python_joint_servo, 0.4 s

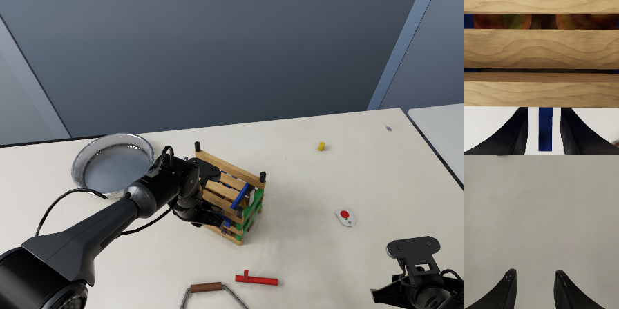R joints 28 40 -22 -35 66 37, 161 -358 131, 47 -29 -83, -8 -96 28, 28. L joints -29 116 -88 -2 55 3, 360 53 104, 19 -14 -97, -59 -81 0, 27. Camera 0 7 746, 65 -7 -76, -10 -99 0
right.servo_j([0.495, 0.700, -0.378, -0.607, 1.151, 0.653])
right.gripper.move(0.028)
left.servo_j([-0.499, 2.024, -1.529, -0.042, 0.965, 0.046])
left.gripper.move(0.027)

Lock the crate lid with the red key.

right.servo_j([0.648, 0.791, -0.434, -0.483, 1.087, 0.445])
left.servo_j([-0.466, 1.915, -1.525, -0.042, 1.048, 0.047])
